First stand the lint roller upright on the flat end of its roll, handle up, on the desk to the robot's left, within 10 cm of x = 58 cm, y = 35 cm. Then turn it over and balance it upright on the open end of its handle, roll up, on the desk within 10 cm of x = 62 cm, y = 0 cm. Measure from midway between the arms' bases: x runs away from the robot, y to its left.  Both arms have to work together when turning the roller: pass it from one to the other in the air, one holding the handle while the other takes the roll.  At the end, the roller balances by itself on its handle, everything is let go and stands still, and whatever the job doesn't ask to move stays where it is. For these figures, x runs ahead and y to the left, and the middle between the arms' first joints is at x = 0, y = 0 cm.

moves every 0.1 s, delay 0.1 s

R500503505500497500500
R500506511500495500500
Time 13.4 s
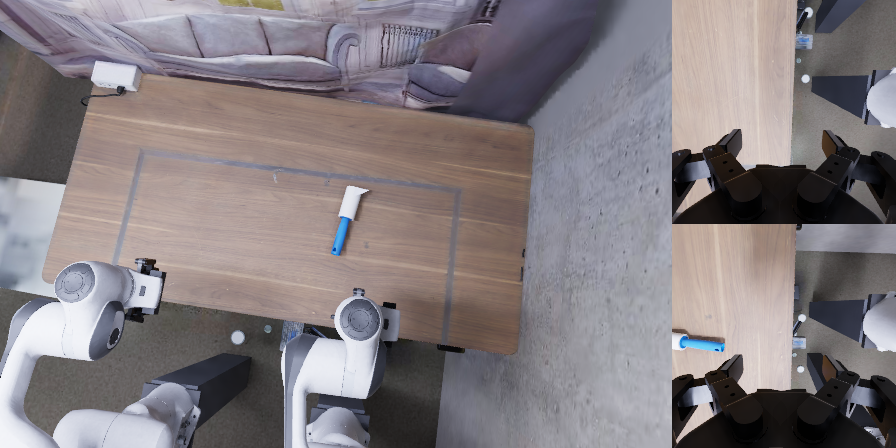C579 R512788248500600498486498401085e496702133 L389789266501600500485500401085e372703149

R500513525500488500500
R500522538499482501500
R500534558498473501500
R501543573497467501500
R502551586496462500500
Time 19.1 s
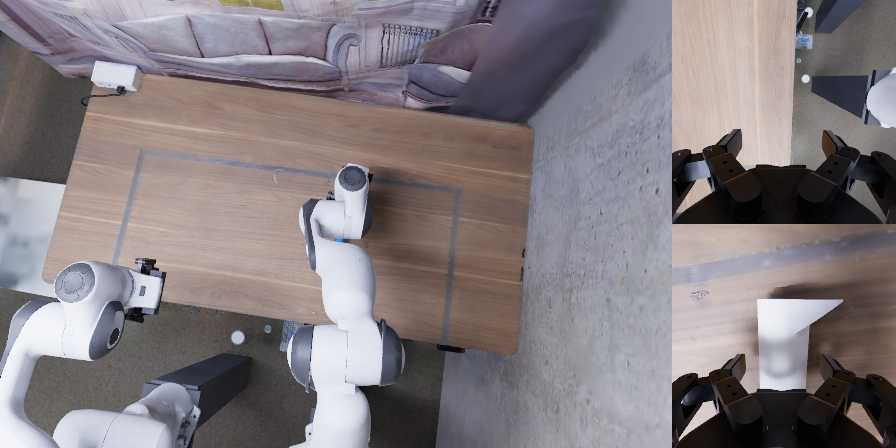C579 R511858332499600500596501472080e506730233 L389789266501600500485500401085e372703149

hold
hold
hold
hold
hold
R501498500500500499460
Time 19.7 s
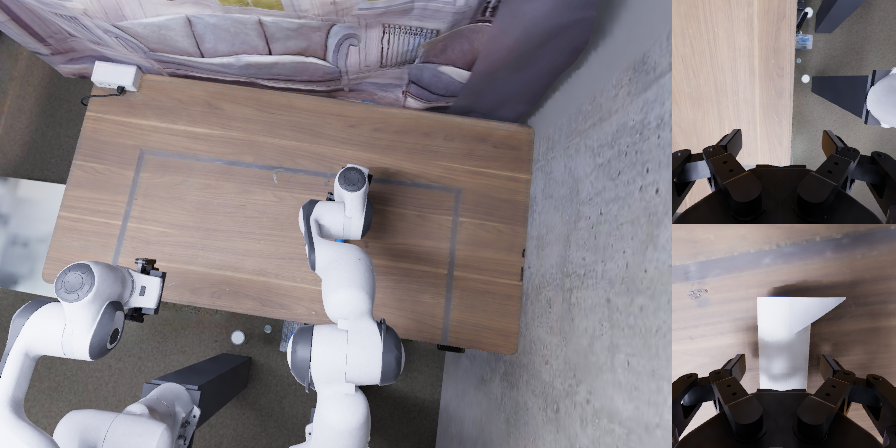C579 R511858332499600500596501472080e506730233 L389789266501600500485500401085e372703149

R501498500500500499460
R501498500500500500460
R500498500500500500460
R500499500500500500460
R500499499500500500460
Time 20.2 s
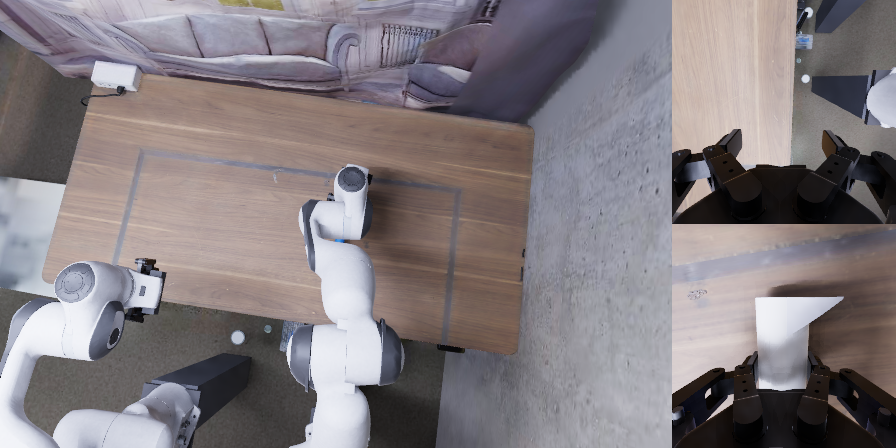C579 R511858332500600500596500472046e506730233 L389789266501600500485500401085e372703149

R500490499500500500460 L501501503500501498490
R500482499 L502501507499502495490
R499460500500501503490 L505504516499506489491
R497439499500502506490 L508506525498509483500
R487424497500508519490 L513510538498512474500
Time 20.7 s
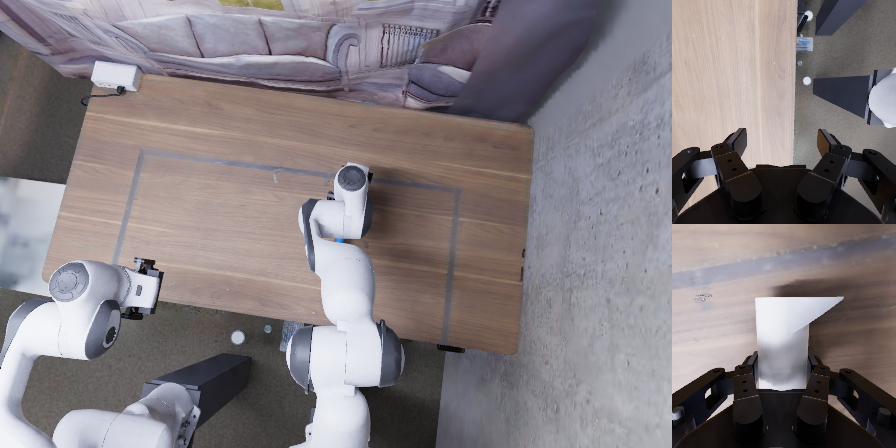C579 R511853333500600501596500472046e507727231 L389788268508600501481502402075e370702153

R477417496501513532490 L516514548497515469500
R462423496500514543490 L517517557498516465500
R453433496500514547490 L517519563498517464500
R440451497498514549490 L517520567501517464500
R429465499497513549490 L517520568502517464500
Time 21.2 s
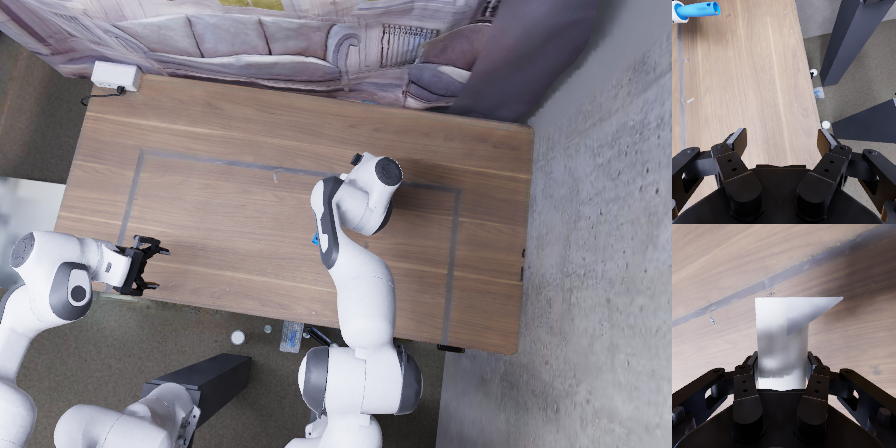C579 R499826334455589507577542452046e514720223 L395791284552585496466517408075e367697174

R421478501496512550490 L517520567504517464500
R418485503495511550490 L515519567506516464500
R419489507493509551490 L516520568508514464500
R421490510493508552490 L516521567510513464500
R424487513493507553490 L522522563511511464500
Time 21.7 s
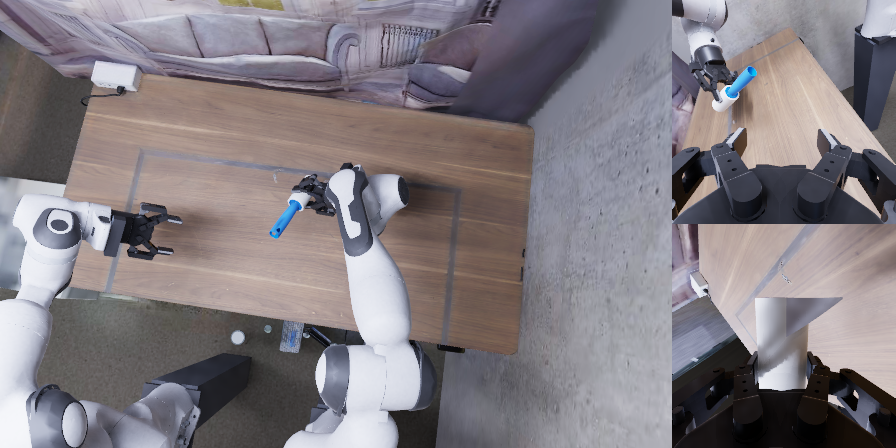C579 R468822332414550511533570436046e521725226 L402794305586550490465544417075e374701211

R427483518493507553490 L526522559512510463500
R431481522495505544490 L538519549513508463500
R435480526498504535490 L546515539513506463500
R449478526501504524490 L554510525510504472500
R461477525504503516490 L558505514506503481500
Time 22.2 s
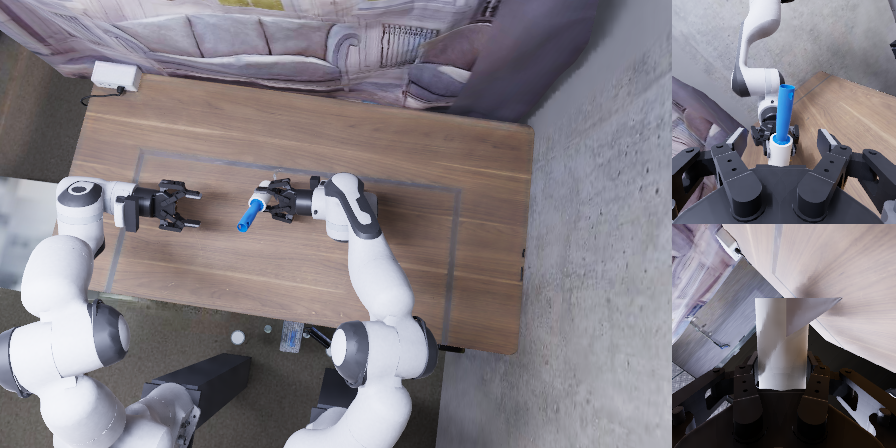C579 R441823333401509512497568426046e525740235 L417800320599509487484567428075e380717240

R479477523505503510490 L551499506504501489500
R492478521505503507490 L543493502503500494500
R500479520505504506490 L531494502502499497500
R503481518504504506490 L523496502
R502483516504504506490 L514497502
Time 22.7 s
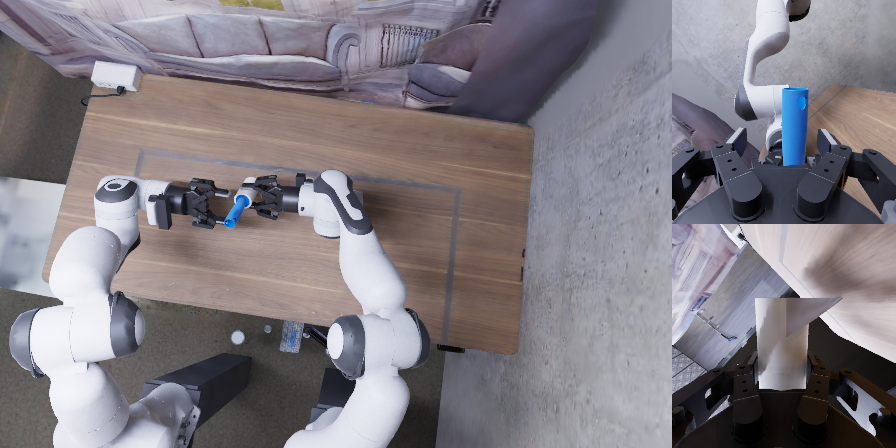C579 R435822335401505511496568427046e523744238 L434800320599501483488570430075e383721244

R502484515504504506490 L508497502
R501486512504503505490 L504498502500497499500
R500490508503502504490 L503498502500497499500
R500494504502501504490 L502498502500497499500
R501498501 L502498502500497499500
